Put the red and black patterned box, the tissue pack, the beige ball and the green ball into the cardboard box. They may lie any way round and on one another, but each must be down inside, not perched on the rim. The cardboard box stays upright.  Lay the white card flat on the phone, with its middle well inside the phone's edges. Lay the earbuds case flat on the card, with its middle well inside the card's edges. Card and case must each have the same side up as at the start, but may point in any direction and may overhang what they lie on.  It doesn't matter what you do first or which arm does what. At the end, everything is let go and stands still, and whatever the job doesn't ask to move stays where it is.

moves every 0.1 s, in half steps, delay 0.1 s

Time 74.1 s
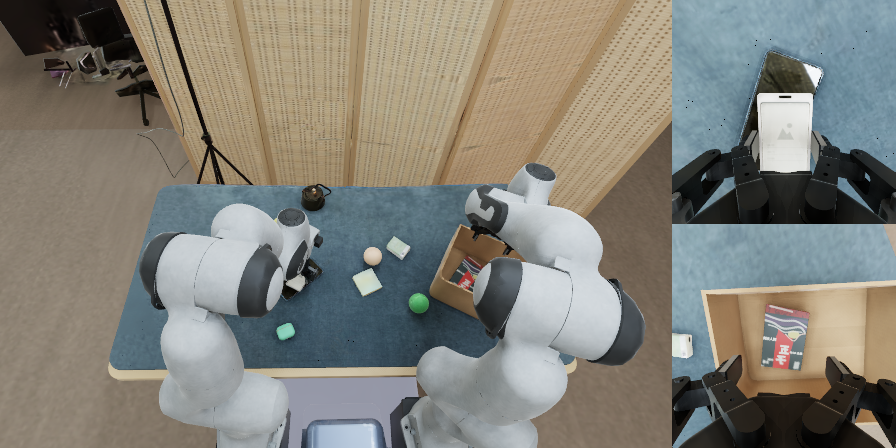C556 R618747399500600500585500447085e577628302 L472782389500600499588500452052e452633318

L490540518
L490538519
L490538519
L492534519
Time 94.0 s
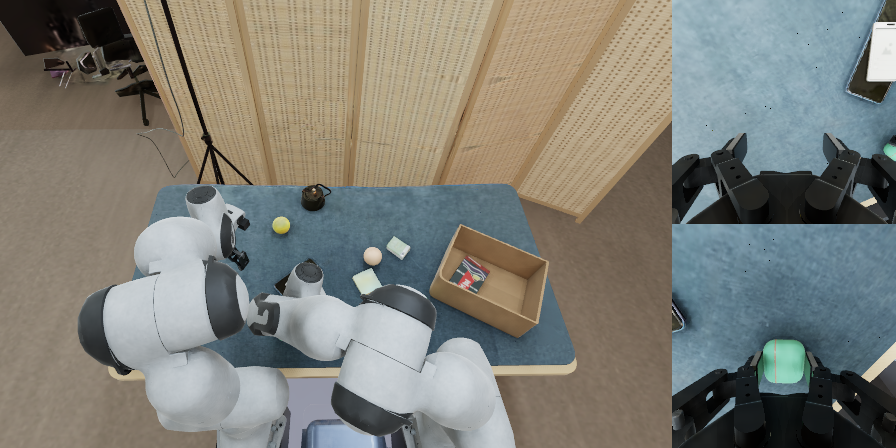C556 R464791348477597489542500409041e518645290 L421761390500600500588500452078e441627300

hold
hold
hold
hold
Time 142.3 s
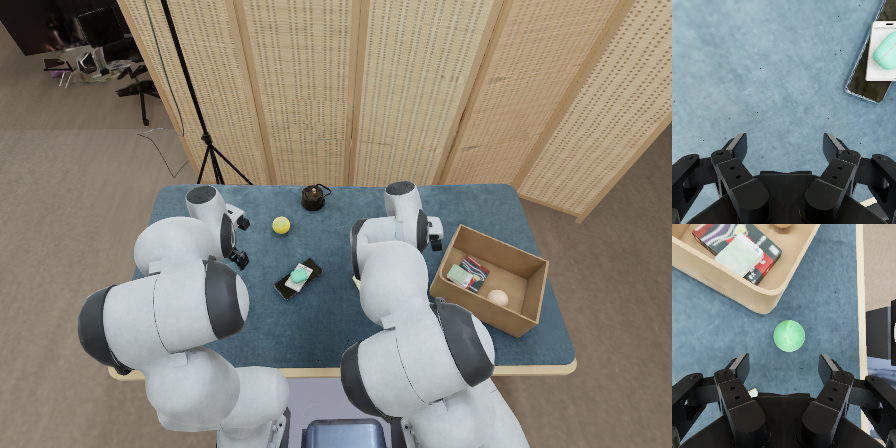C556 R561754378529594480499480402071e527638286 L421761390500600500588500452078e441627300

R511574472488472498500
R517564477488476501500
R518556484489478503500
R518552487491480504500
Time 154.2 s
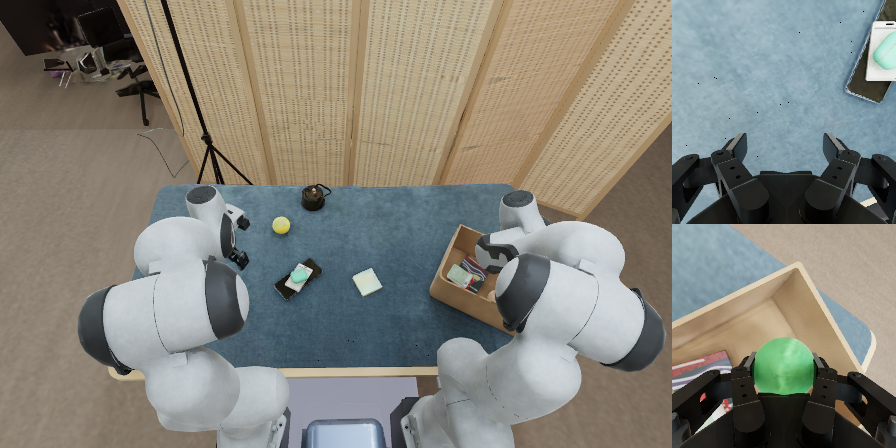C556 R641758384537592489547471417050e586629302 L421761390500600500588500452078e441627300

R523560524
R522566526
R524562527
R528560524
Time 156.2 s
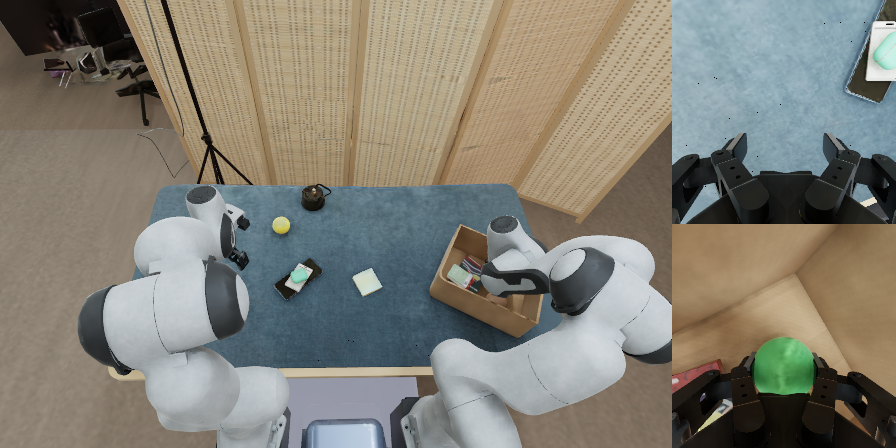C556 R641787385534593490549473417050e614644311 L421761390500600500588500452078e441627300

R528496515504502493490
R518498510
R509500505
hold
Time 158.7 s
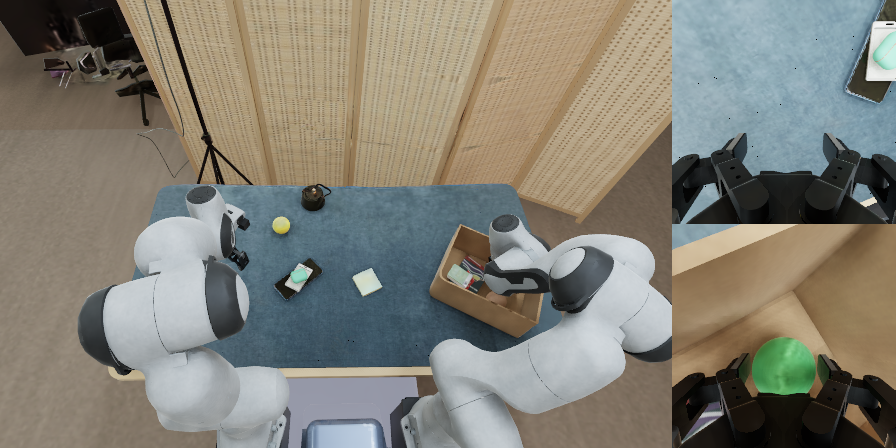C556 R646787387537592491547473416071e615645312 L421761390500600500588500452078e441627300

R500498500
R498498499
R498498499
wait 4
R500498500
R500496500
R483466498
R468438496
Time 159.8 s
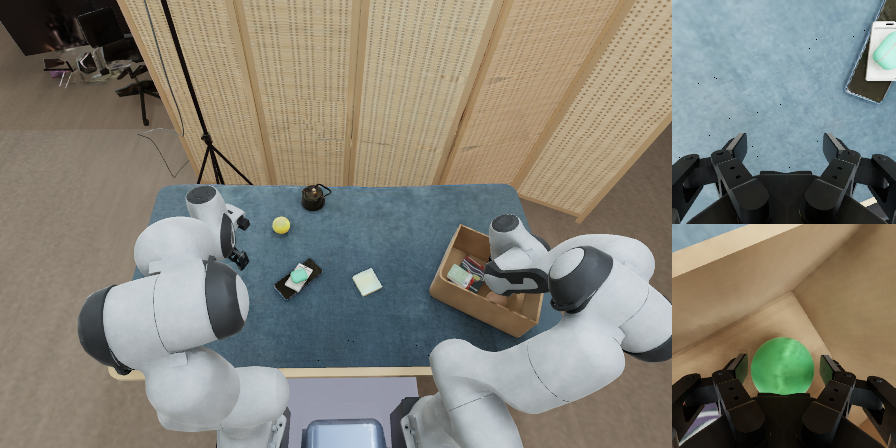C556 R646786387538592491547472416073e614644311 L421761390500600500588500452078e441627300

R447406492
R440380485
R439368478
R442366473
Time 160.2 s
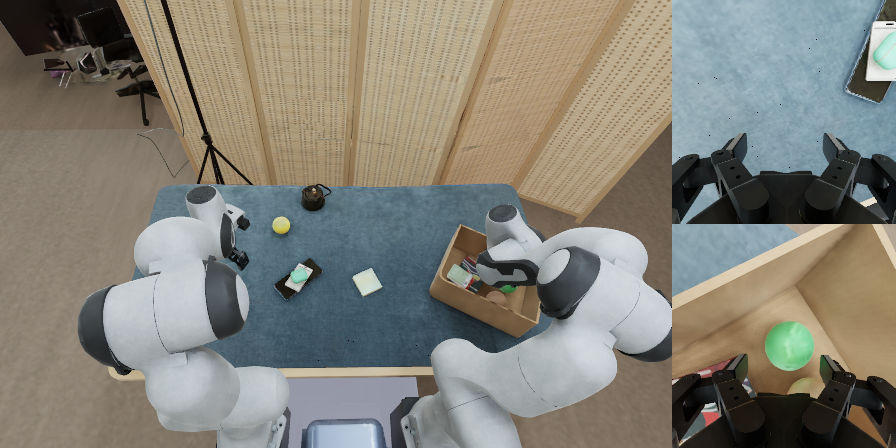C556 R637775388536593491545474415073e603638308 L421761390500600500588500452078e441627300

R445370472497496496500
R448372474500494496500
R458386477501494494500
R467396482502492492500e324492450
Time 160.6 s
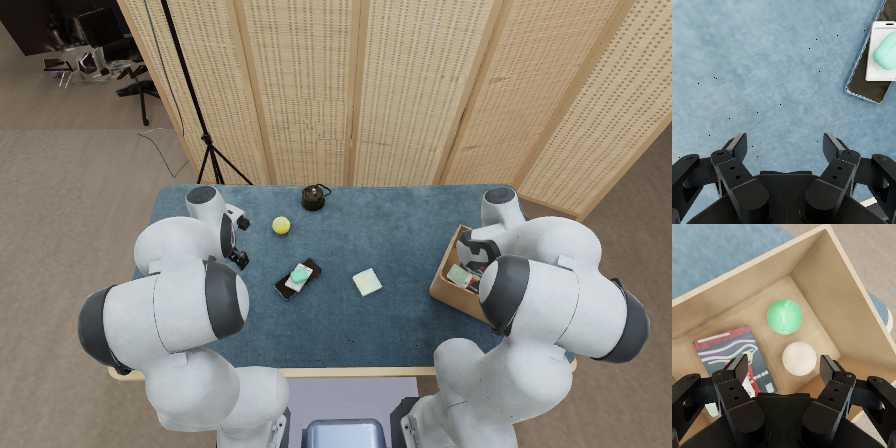C556 R627757386534593489545474415073e577628302 L421761390500600500588500452078e441627300

R481430490502494492500e391500462
R489462494
R496488498500496504500
R500504500500496509500
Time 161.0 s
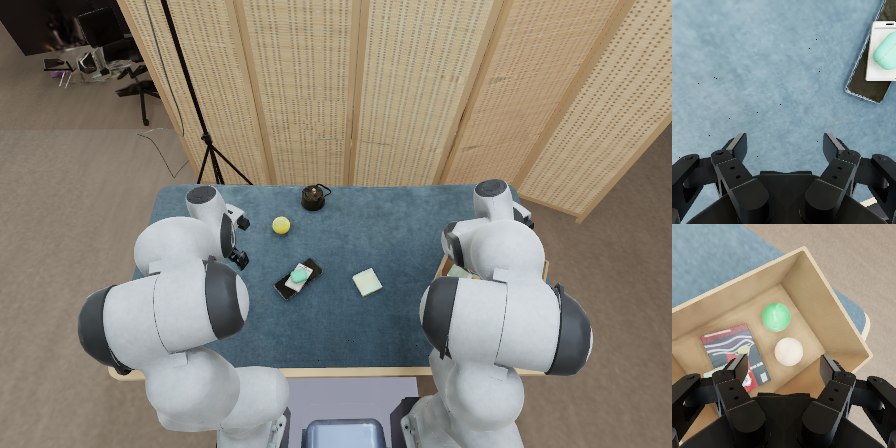C556 R624745384541591491544471415073e557628297 L421761390500600500588500452078e441627300

R499506502499496511500
R497506505499494511500
R495504509500494509500
R494504511499496506500
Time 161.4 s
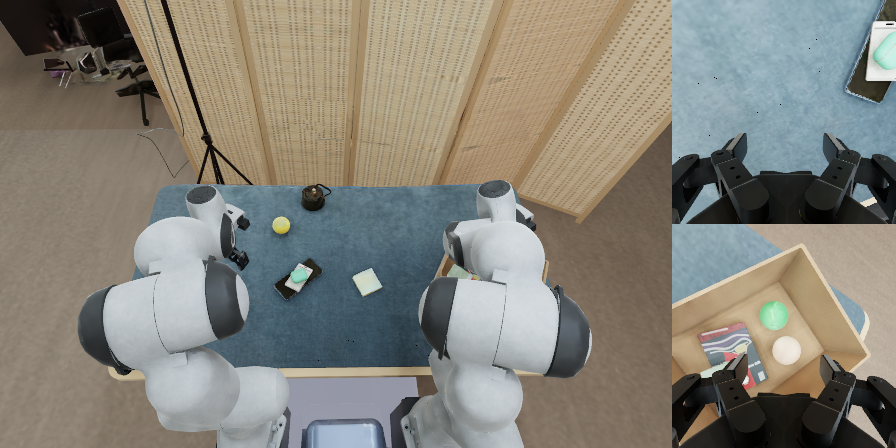C556 R624745383539592490545472415073e556628296 L421761390500600500588500452078e441627300

R494504511
R496502512
R497502510
R499500506
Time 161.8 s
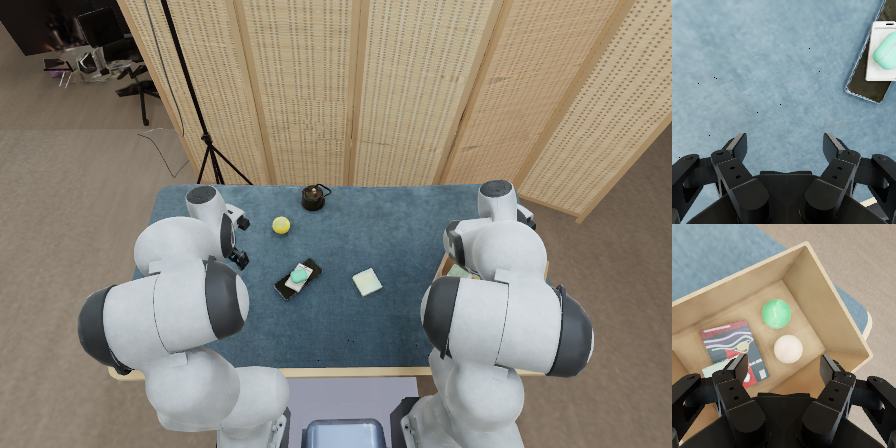C556 R624746383538592491547472416073e557628297 L421761390500600500588500452078e441627300

hold
hold
hold
R502498496
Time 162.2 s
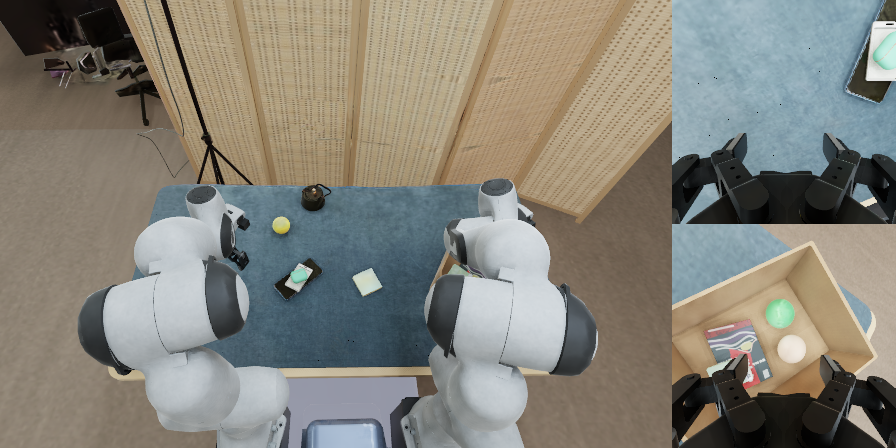C556 R623746384537593491547473416073e559628297 L421761390500600500588500452078e441627300

R502498496
hold
hold
hold
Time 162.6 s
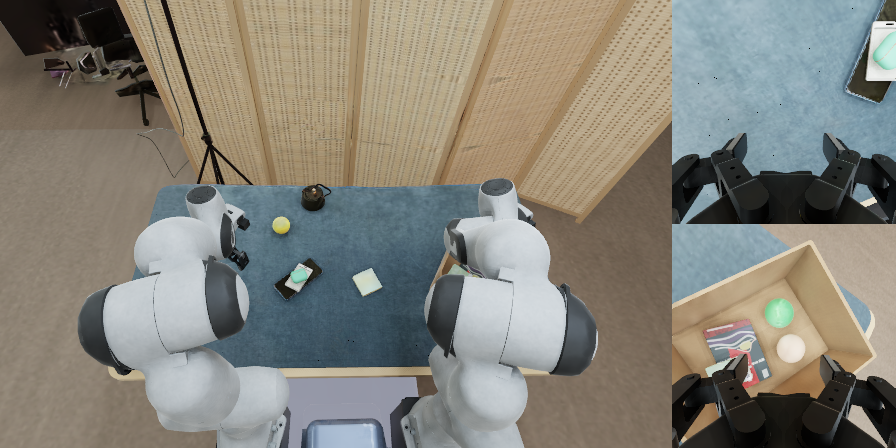C556 R623746384537593491547473416073e559628297 L421761390500600500588500452078e441627300

hold
hold
hold
hold
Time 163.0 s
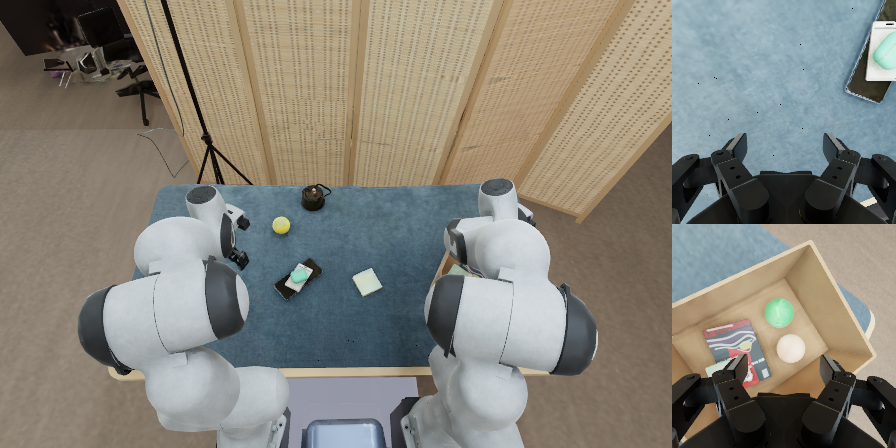C556 R623746384537593491547473416073e559628297 L421761390500600500588500452078e441627300

hold
hold
hold
hold
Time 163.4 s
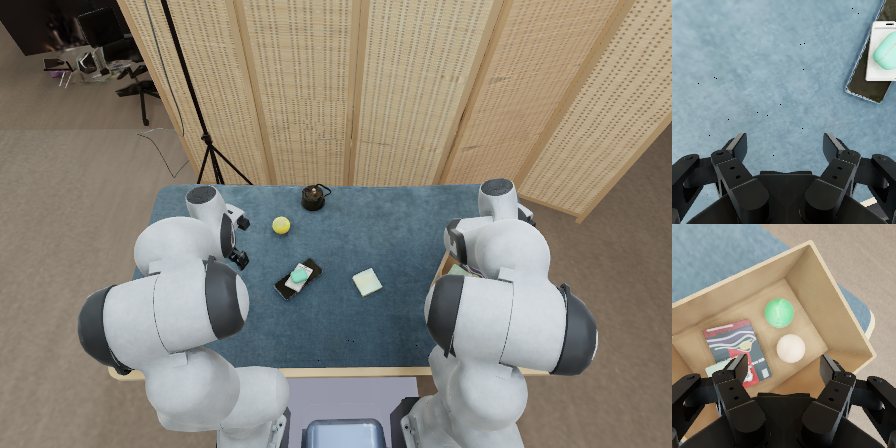C556 R623746384537593491547473416073e559628297 L421761390500600500588500452078e441627300

hold
hold
hold
hold
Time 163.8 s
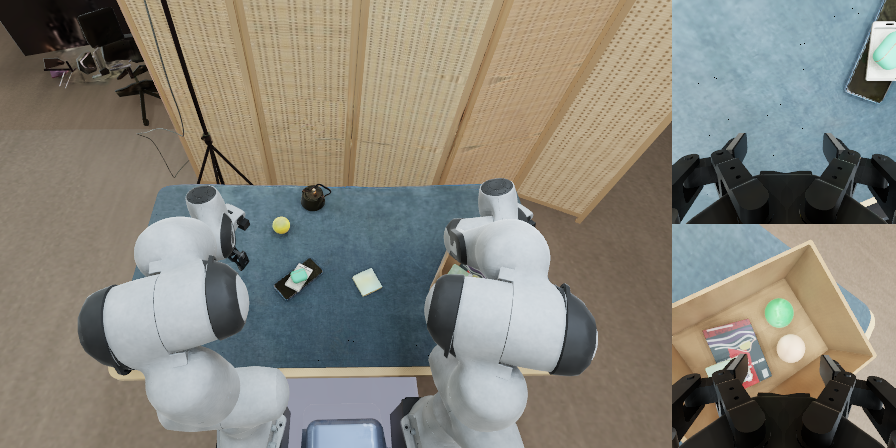C556 R623746384537593491547473416073e559628297 L421761390500600500588500452078e441627300

done
